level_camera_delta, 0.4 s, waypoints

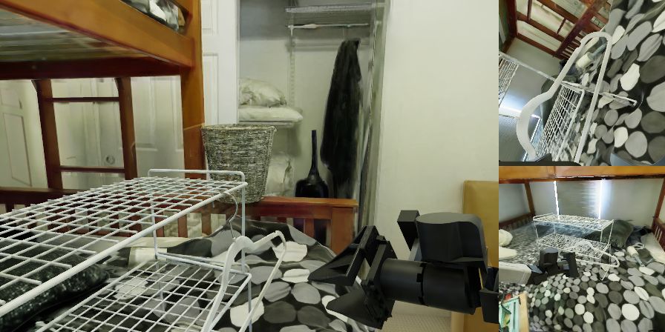R 118 293 480, -69 22 69, 48 85 22, 67. Camera 512, 0 18 98, 100 0 0

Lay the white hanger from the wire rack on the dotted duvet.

R488534494489505506501
